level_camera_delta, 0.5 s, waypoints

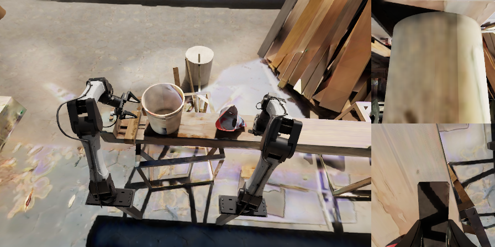R 384 869 508, 2 100 1, -33 1 -94, 23. L -257 802 608, 85 53 -2, 3 -1 100, 98. Camera 925, 1 84 54, 100 -1 0

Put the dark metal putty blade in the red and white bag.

R443415498515437467477 L500500500500500500501
